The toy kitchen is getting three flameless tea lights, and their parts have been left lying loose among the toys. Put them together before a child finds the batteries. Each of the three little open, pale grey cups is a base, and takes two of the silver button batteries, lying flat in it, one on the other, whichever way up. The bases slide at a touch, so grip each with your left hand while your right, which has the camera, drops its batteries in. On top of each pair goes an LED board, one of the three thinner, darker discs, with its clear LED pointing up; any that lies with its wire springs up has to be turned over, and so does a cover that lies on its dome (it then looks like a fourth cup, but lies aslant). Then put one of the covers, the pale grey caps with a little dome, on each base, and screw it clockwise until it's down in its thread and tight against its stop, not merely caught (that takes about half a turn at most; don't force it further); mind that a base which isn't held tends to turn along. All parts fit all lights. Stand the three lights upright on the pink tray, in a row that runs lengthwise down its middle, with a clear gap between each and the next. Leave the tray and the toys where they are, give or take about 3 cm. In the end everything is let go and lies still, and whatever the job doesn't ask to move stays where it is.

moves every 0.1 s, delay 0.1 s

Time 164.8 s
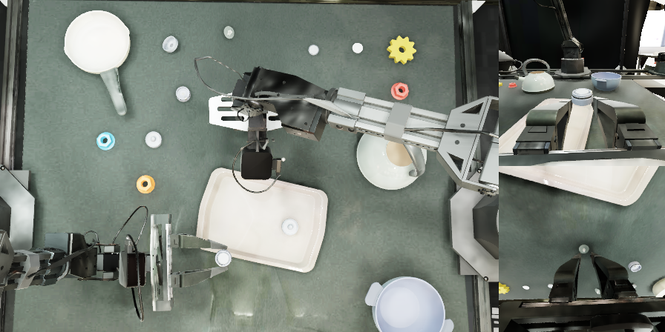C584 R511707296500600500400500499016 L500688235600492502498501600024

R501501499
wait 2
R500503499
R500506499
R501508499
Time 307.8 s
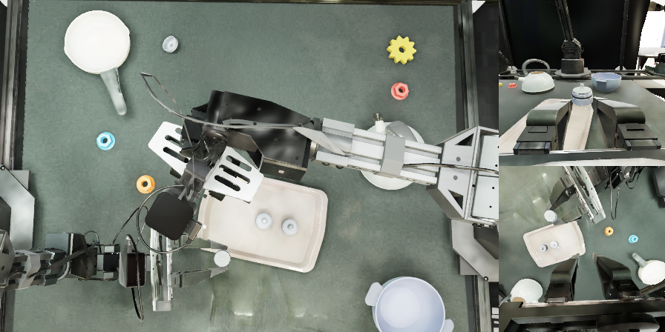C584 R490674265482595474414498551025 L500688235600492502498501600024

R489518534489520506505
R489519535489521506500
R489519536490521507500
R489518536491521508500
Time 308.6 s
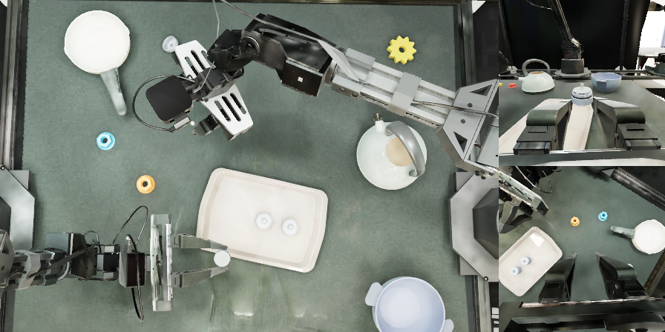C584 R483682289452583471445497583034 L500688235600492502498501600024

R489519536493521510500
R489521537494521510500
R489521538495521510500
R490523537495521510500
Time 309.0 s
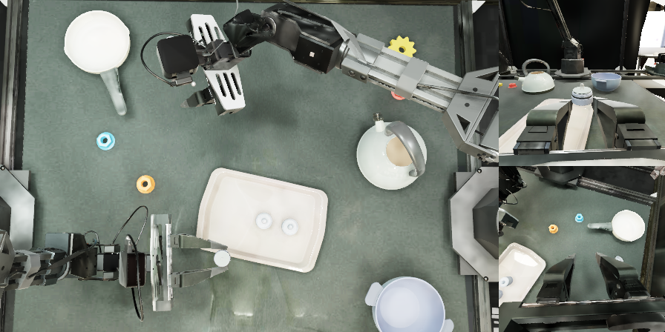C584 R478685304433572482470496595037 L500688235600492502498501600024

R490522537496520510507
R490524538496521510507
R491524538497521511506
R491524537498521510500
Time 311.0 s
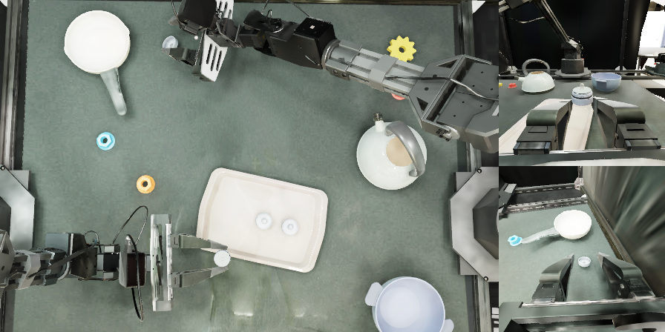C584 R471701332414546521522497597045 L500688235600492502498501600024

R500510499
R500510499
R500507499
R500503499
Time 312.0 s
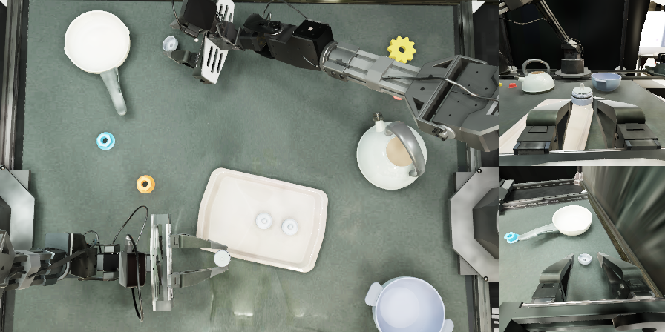C584 R471705332415548521523498597045 L500688235600492502498501600024

R497505499
R498505499
R497503499
R498505500
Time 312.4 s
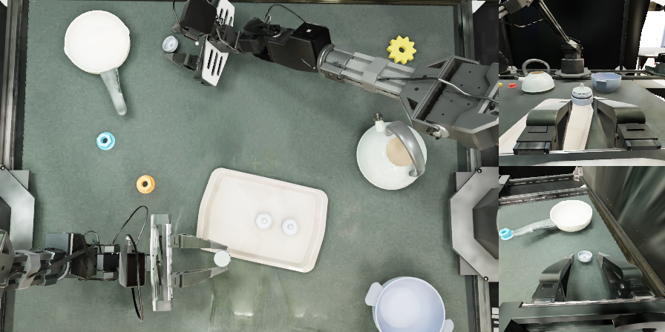C584 R471708332415548521523498597045 L500688235600492502498501600024

R498505499
R498502499
R498500499
R498499499
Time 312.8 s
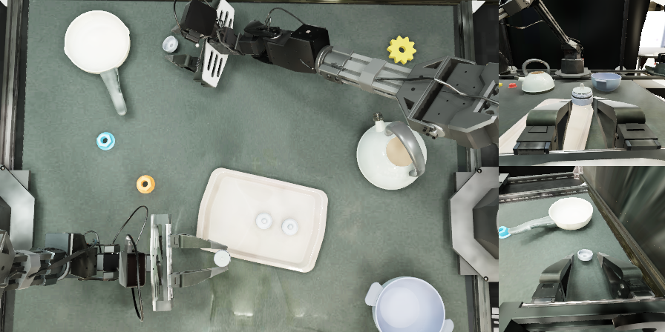C584 R471710332415548521523498597045 L500688235600492502498501600024

R498499499
R498500499
R499500498
hold
hold
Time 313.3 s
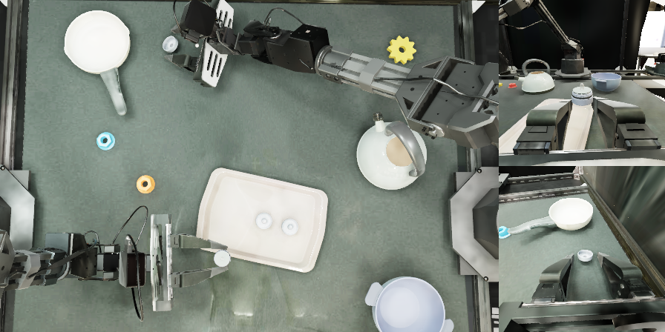C584 R471710332415547521523498597045 L500688235600492502498501600024

hold
R500500499500500500474
R500500499500500500474
R500500499500500500485
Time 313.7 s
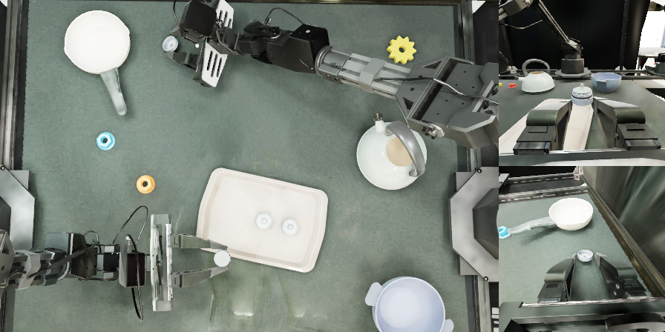C584 R471710332414547521523498597032 L500688235600492502498501600024

R501500500500500500492
R500500500500500500491
R500500500500500500491
R500494498498498496490
R501489500498498492490
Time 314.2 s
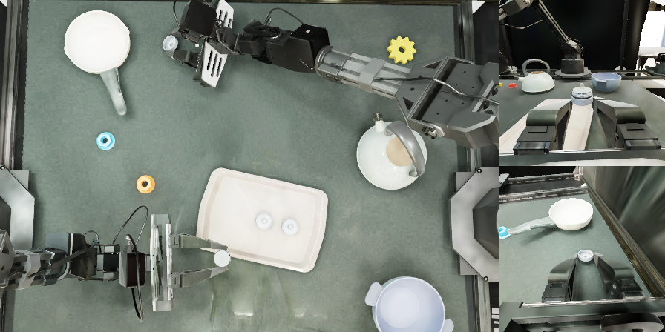C584 R471710332415548521523499597028 L500688235600492502498501600024

R500483499500496489490
R501479502503496489490
R506476499503494487490
R509472495502493484490
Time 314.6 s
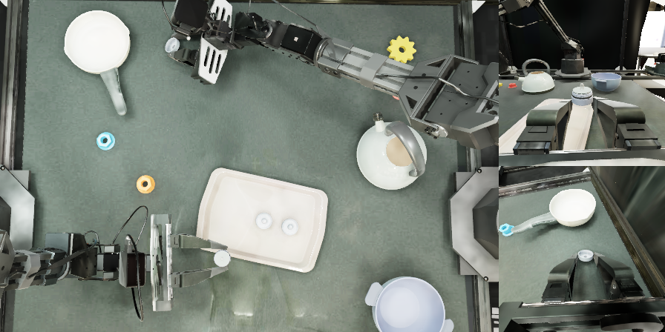C584 R472709331422560515521502598028 L500688235600492502498501600024

R515474490502492482490
R519478487503492481490
R520482484502492481490
R519482482501493481490
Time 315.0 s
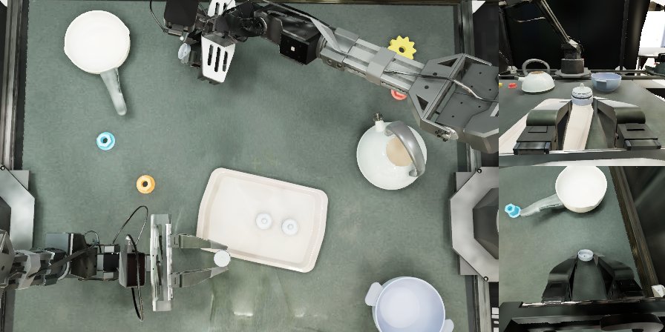C584 R479707326438578507513501599028 L500688235600492502498501600024

R519482482501493482490
R520482482502493482490
R520483482502493482490
R519483481502494482490
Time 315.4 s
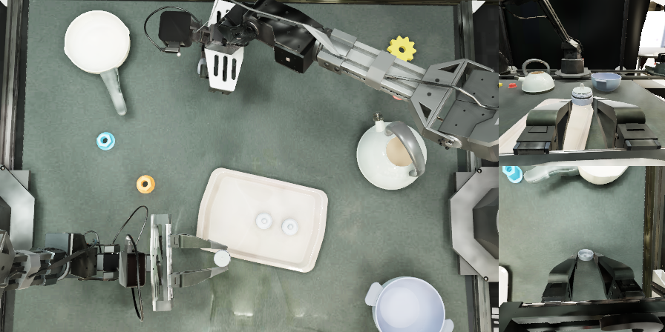C584 R487707320457590501505501600028 L500688235600492502498501600024

R519483481502494482490
R519484482502494482490
R520487482502494482490
R521491482502494481490
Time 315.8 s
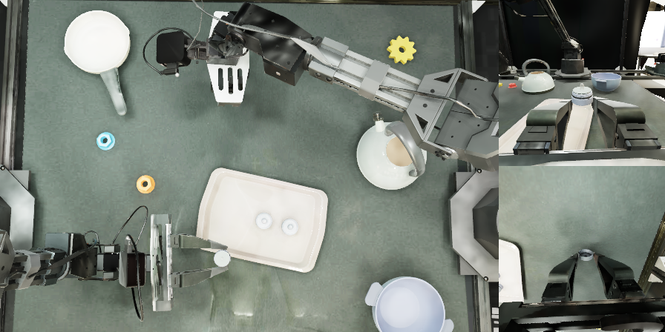C584 R497703312484599499496500600028 L500688235600492502498501600024

R521494481503494481490
R522497480503494480490
R522497480503494480490
R522498480503494480490
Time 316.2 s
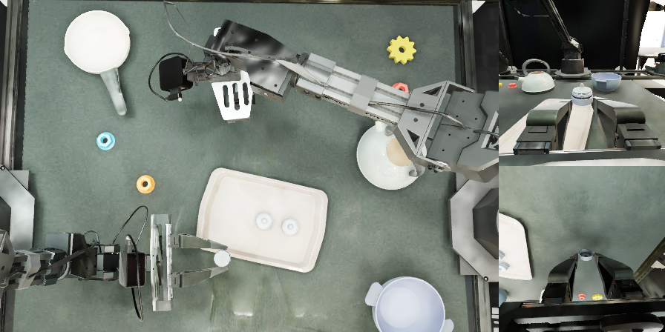C584 R505701307506600500489500599028 L500688235600492502498501600024

R522497481504494480490
R522497481505494480490
R521499482505494480490
R519499483505495481490
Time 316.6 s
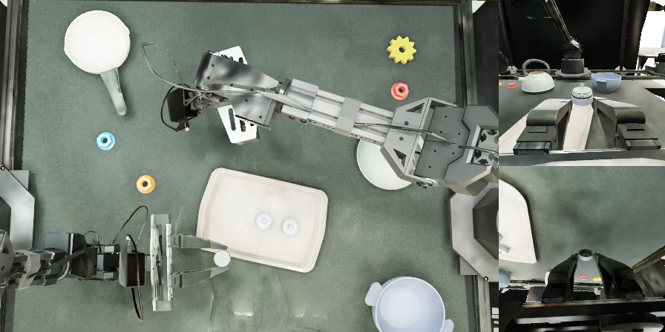C584 R514700299533594505481501598028 L500688235600492502498501600024

R512500489504496487490
R506506495504496488490
R502511499504496487490
R501512501504496488490
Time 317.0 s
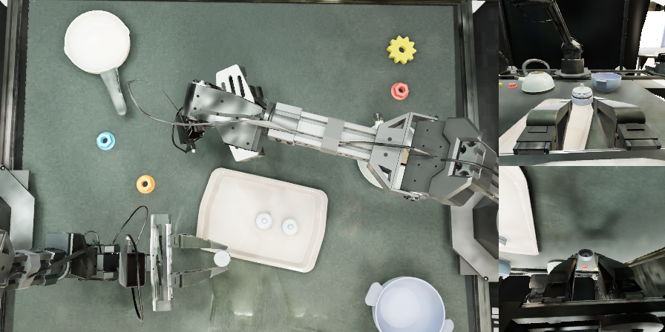C584 R519702295550586511476501597028 L500688235600492502498501600024

R499510500503497493490
R498508500502498497490
R498508500
R498508500
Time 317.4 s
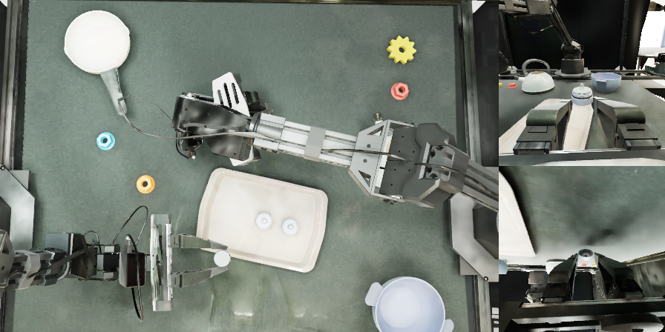C584 R519705295557581514474502597028 L500688235600492502498501600024

R498509500
R498507500
R499505500
R499503500
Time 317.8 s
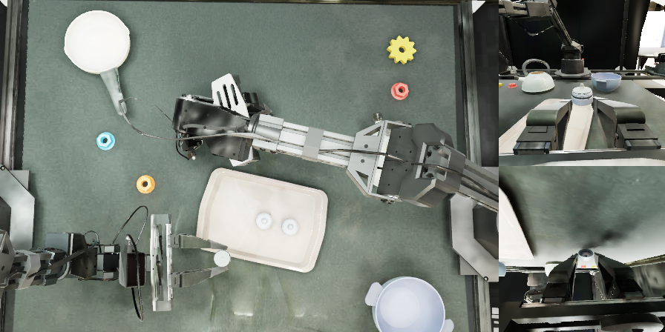C584 R519707295557581514474501596028 L500688235600492502498501600024

R500502500
R500503499
hold
R500502500
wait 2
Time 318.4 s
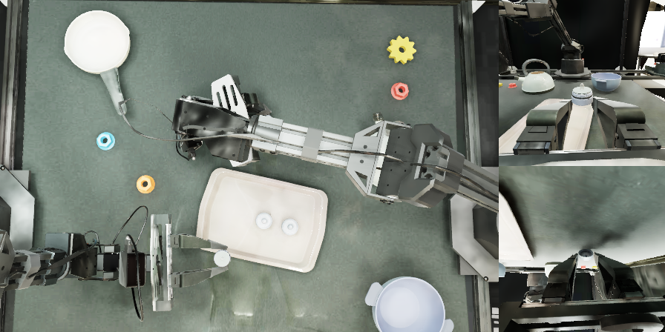C584 R519708295557581515473501596028 L500688235600492502498501600024

hold
hold
R500500499500500500520
R500500500500500500520
R500500500501500500515
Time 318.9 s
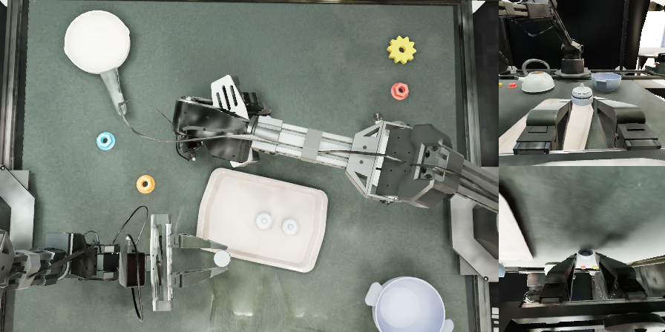C584 R519708295557581515473501596039 L500688235600492502498501600024

hold
hold
hold
hold
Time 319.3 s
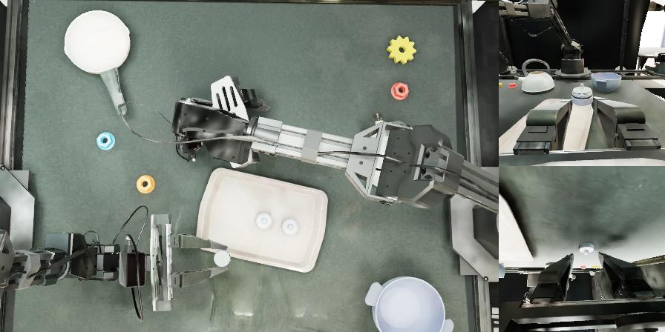C584 R519708295557581516473500596047 L500688235600492502498501600024

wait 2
R497480500
R494462499
R493466499498494505500
R493479499497488510500
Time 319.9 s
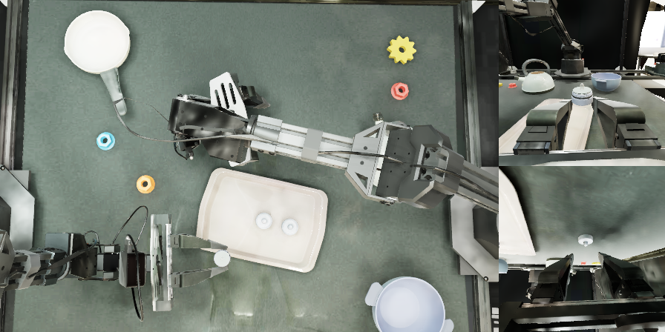C584 R519703295558580516473501596047 L500688235600492502498501600024

R494487500495484514493
R495490500494482515493
R496492500493482515491
R496494499493482515495
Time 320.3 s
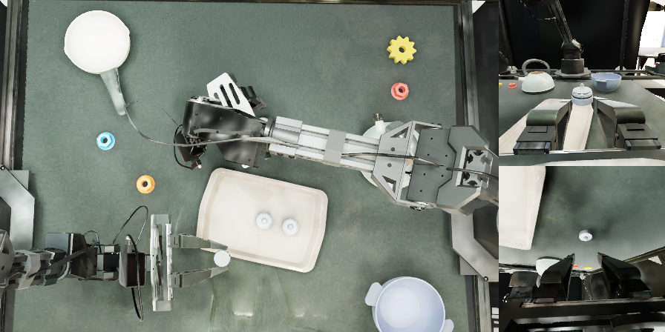C584 R517700295543588520455501589041 L500688235600492502498501600024

R496494500492482515493
R497494500492482514495
R498495502491483513493
R498495504490483513495
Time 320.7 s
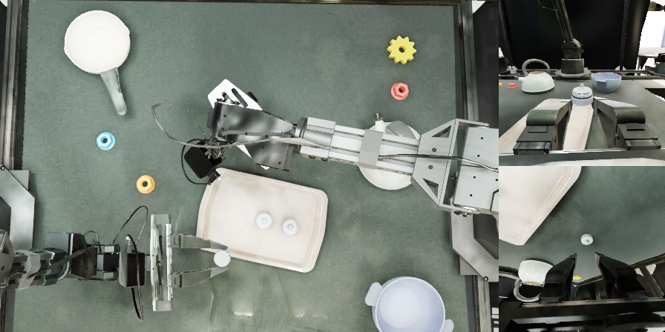C584 R516699293524595519435501576033 L500688235600492502498501600024

R499496504489484512493
R498495504489484512495
R498495503488484511493
R499497502488484510495
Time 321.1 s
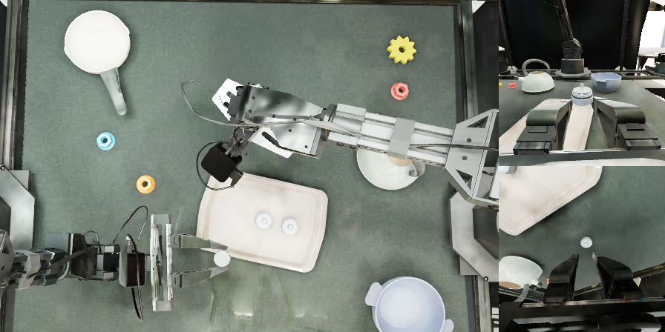C584 R516699293509599510420501559025 L500688235600492502498501600024

R499502502492490507500
R499506503496497504500
R499507502498499502500
R499508502
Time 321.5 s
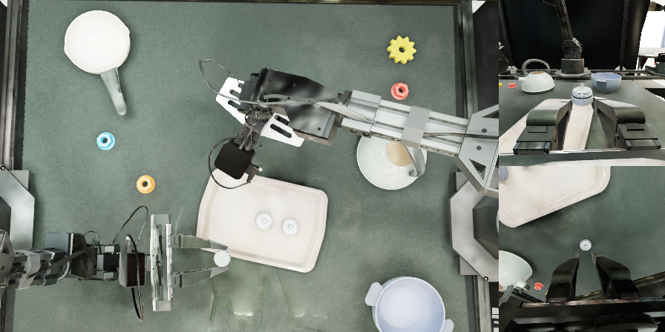C584 R515700294501600502413500549022 L500688235600492502498501600024

R501510502
R501511502
R502513502
R502512502
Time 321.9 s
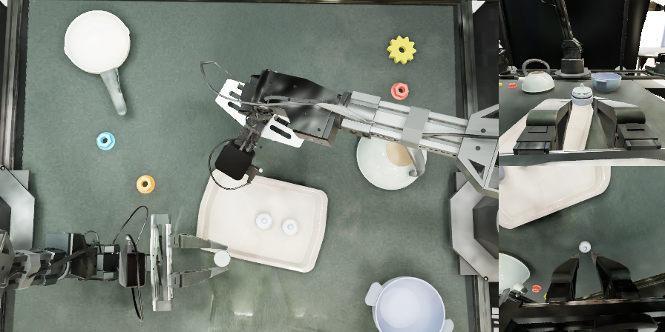C584 R515702293500600502413499549022 L500688235600492502498501600024

R502509503
R501506503
R501505503
R501504503
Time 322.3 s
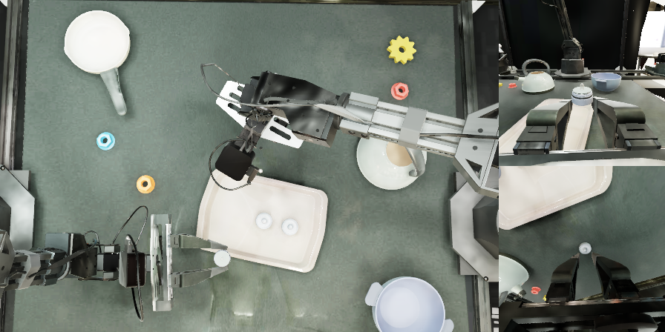C584 R515703293500600502413499549022 L500688235600492502498501600024

R501505503
R501504503
R500502501
hold
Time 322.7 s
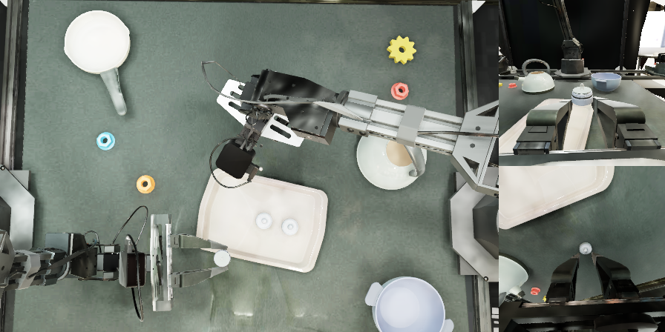C584 R516704294501600501413500549022 L500688235600492502498501600024

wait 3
R499506500
R499511501
R500514500
R501514499
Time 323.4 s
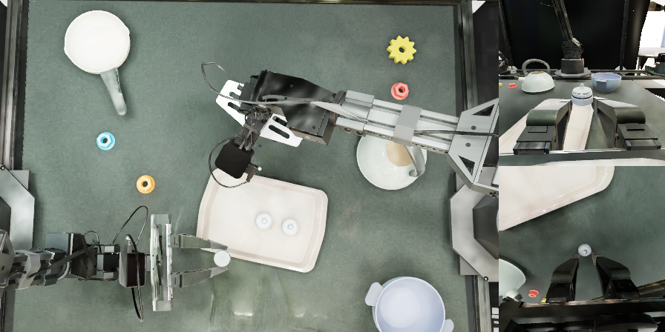C584 R515707294500600501413500549022 L500688235600492502498501600024

R501510500
R501505500
R502502500499500500478
R502502500499500500478
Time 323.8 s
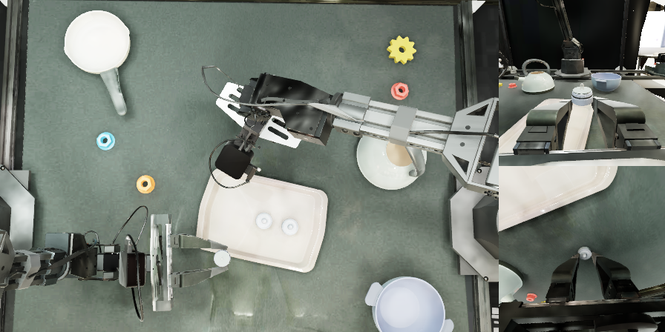C584 R515709294500600501413499549016 L500688235600492502498501600024

R503502499500500499490
R503503499500500499492
R502501499500500499492
R502502499500500499492
R502484498
R501467497
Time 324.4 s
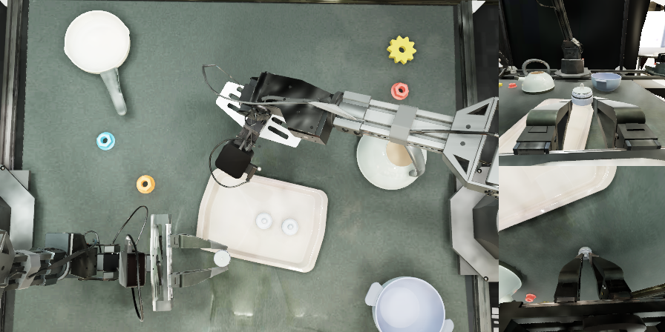C584 R515709294500600501413500549008 L500688235600492502498501600024

R495455482500496500492
R484445469501492503492
R480452460501489504492
R479459458501489505492
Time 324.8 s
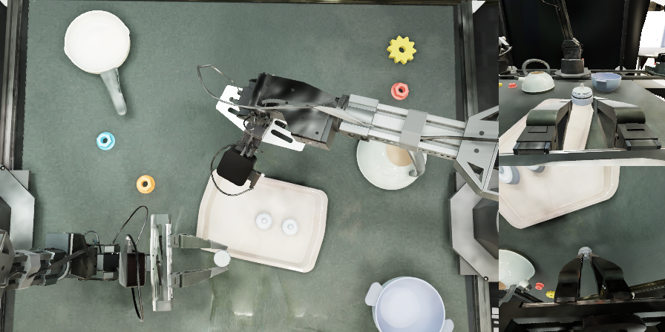C584 R516699289504600500411504545008 L500688235600492502498501600024

R481465462501490504492
R482465463500491504492
R483465463500491504492
R482465462500491505492
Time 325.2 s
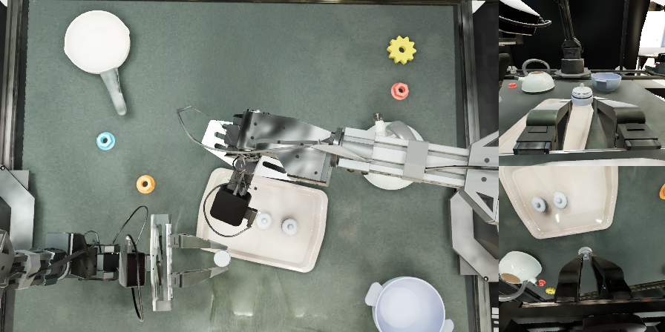C584 R511692276504600500406504534008 L500688235600492502498501600024

R483465461500490504492
R483465461500490504492
R483466461500490504492
R484468461500490504492
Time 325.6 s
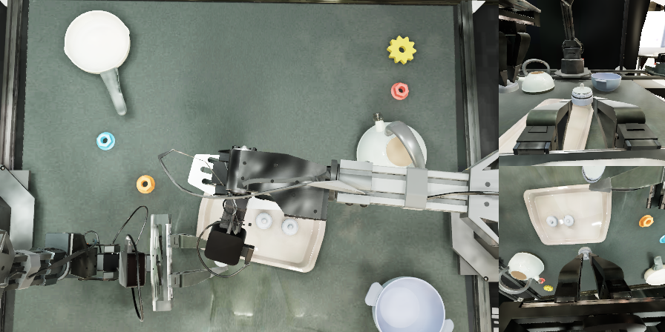C584 R507683264503600501403503524008 L500688235600492502498501600024

R485471460500490503492
R485473461500490502492
R485474460500489502492
R485473460500489502492
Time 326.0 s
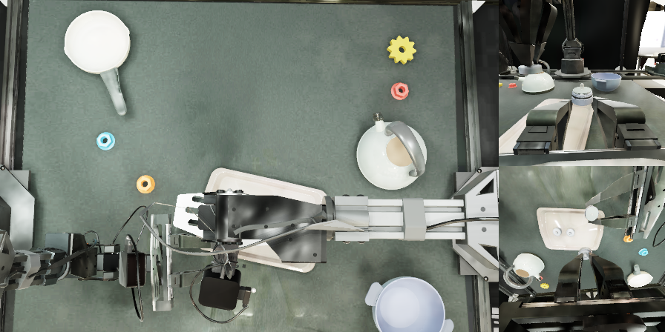C584 R503676252502600501401502514008 L500688235600492502498501600024

R486474462499490502492
R491481473499493502492
R492491478499494503492
R492500479499494503492
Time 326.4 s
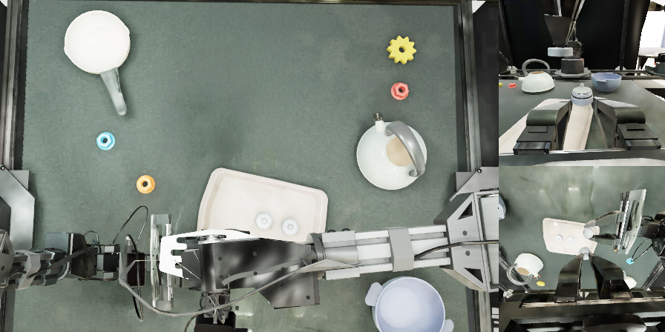C584 R500670241503600501400503505008 L500688235600492502498501600024

R491502479499495503492
R493503483499496503492
R495504488499497503492
R497505493
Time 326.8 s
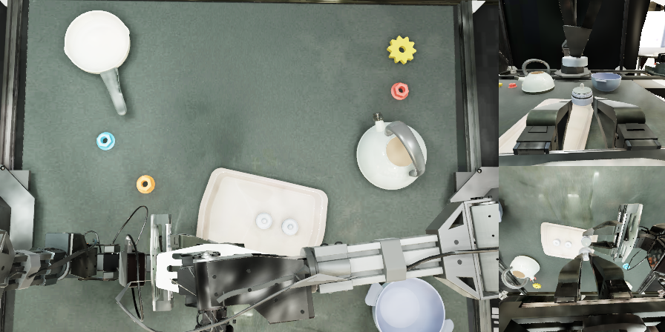C584 R498673237502600501400502501008 L500688235600492502498501600024

R498504495
R499504496
R499503495
R499503496
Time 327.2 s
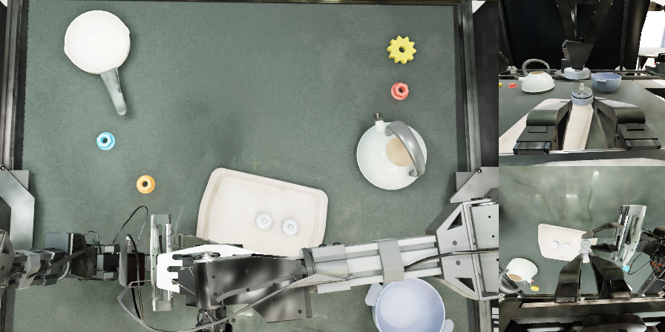C584 R498677237501600501400501500008 L500688235600492502498501600024

R499500496
R499497495
R499494495
R499494496
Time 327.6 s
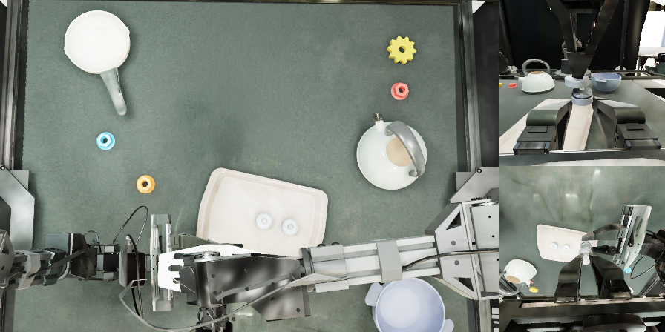C584 R498679237501600501400501500008 L500688235600492502498501600024

R498493496
R498493496
R499494496
R499494497
R499494497
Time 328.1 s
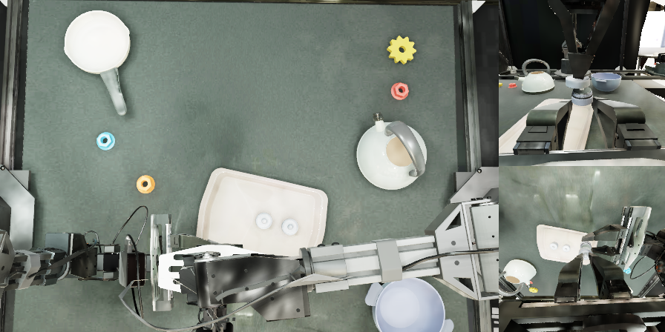C584 R498679236501600500400501500008 L500688235600492502498501600024

R499494498
R499495500
R499497500
R499497500
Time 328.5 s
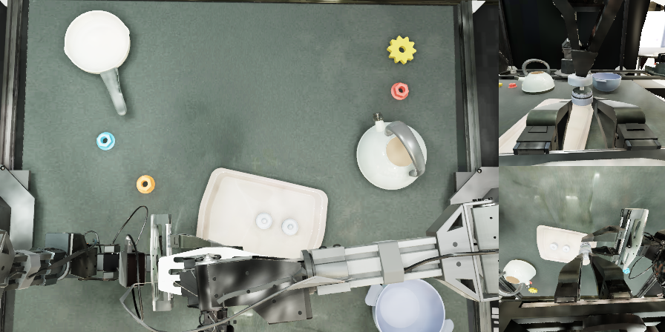C584 R498678236501600500400501499008 L500688235600492502498501600024

R499498500
hold
hold
hold
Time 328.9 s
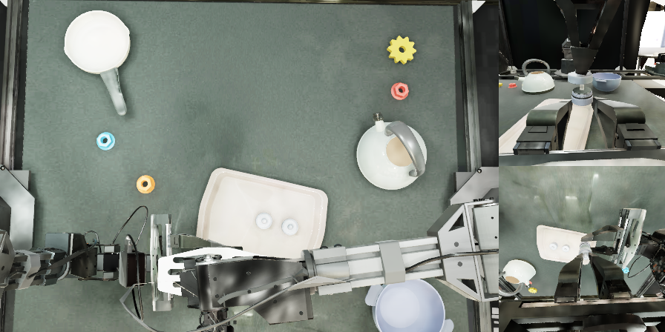C584 R498678236500600500400500499008 L500688235600492502498501600024

hold
R500503499
R499506498
R500506498
R501508499
R502511498
R502510499
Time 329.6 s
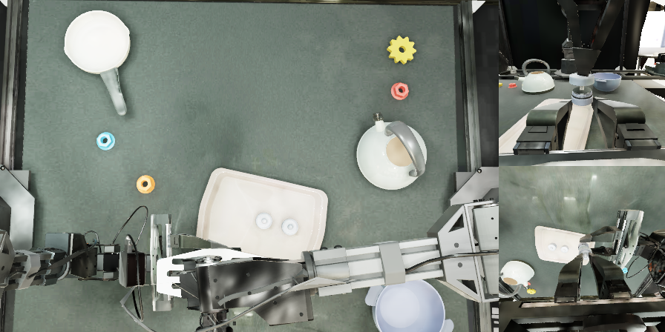C584 R497678235499600500400499499008 L500688235600492502498501600024

R503511500
R503514500
R503513500
R503513500
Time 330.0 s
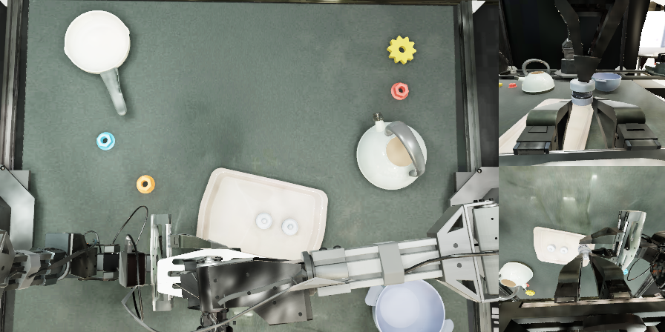C584 R497680235498600500400498499008 L500688235600492502498501600024

R504514500
R503514501
R500500500500500500492
hold
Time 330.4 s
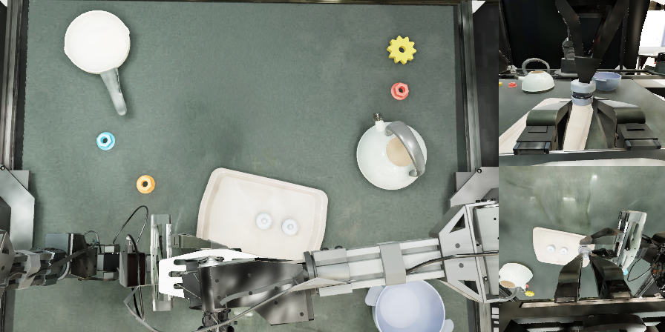C584 R497680235498600500400498499008 L500688235600492502498501600024

hold
R500502500
R500502500
R502502500
R503502501500500497492
R503501500
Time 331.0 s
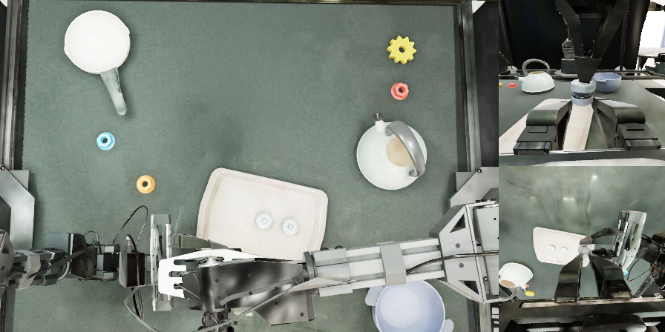C584 R497680235498600500400498499008 L500688235600492502498501600024

R502502501
R501505501
R500505501
R501506501
R500505501
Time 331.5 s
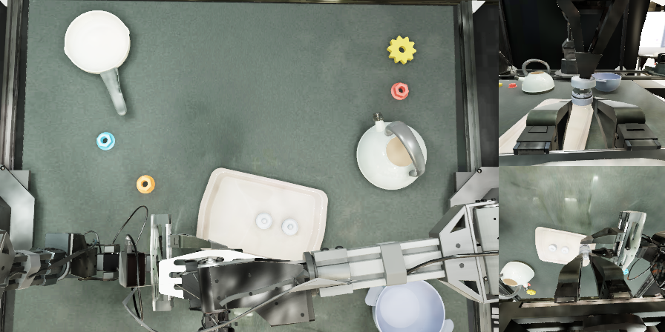C584 R497679235499600500400499499008 L500688235600492502498501600024

R500503501
R500502500
hold
hold
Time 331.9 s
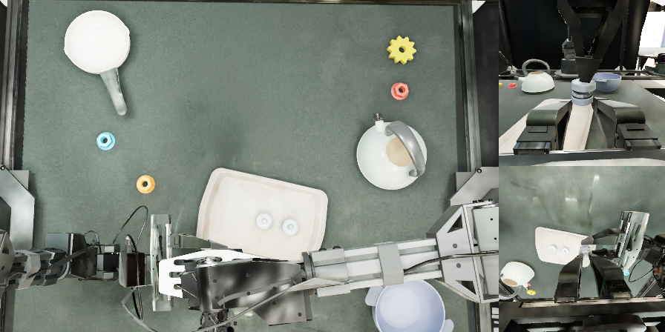C584 R497680235500600500400500498008 L500688235600492502498501600024

hold
R500501501
R500501502
hold
R501501502
R501501502
R501501502
R501501502
R501501502
R501500502
R502501502
R501501502
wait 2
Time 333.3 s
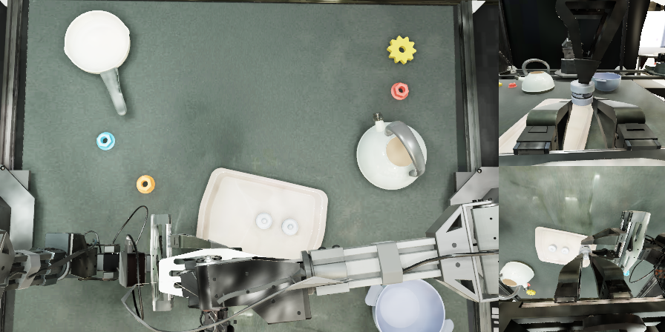C584 R498681235500600500400500498008 L500688235600492502498501600024

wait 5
R501502500
R501505500
R501505500
R500505500
R501508500
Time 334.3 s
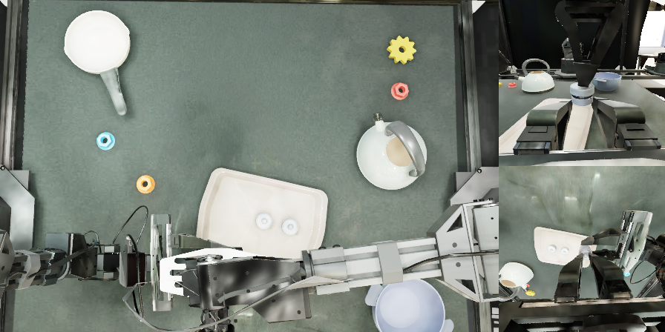C584 R498682235500600500400500498008 L500688235600492502498501600024

R500500500
R500500500500500500492
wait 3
R500500500500501500492
R499501500500502500492
R500502500500503500492
R500502500500503500492
